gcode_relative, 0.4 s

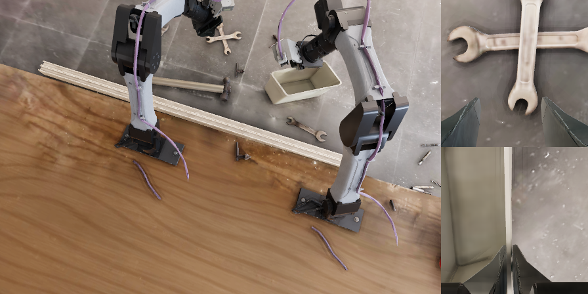R 376 -60 120, -14 41 -90, 83 54 11, 3. L 462 267 44, 40 -50 -77, -83 -56 -6, 43. Camera -110 22 920, 20 7 -98, 34 -94 0

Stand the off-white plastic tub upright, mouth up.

T1 G91 G1 X0.1 Y-0.4 Z0.3 A0.0 B-0.1 C0.0 S0.0
T2 G91 G1 X0.3 Y-0.2 Z-0.5 A0.0 B0.0 C0.0 S42.0
